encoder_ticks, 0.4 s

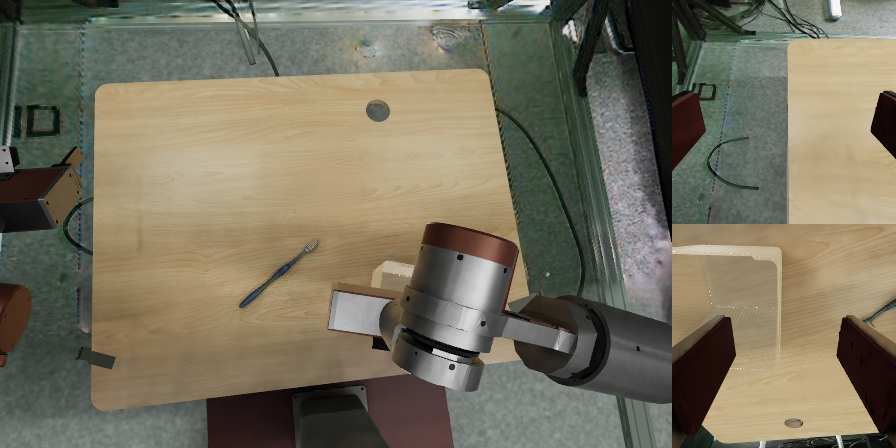R joints 134 -93 -156 -87 30 107 -97, 293 -65 161, 15 -8 -99, 24 97 -4, 51. L joints -80 -90 103 -100 15 45 -18, 546 415 144, 73 0 -68, 0 -100 0, 84. Torso joints 84. Base. Camera 297 53 749, 18 -11 -98, -10 -99 9
3571,988,277,1062,2385,3271,941,51,1134,1023,3218,909,2220,2559,1844,84,84,0,0,2048

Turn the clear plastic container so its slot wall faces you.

3527,993,314,1103,2326,3229,884,47,1134,1023,3218,909,2220,2559,1844,84,84,0,0,2048
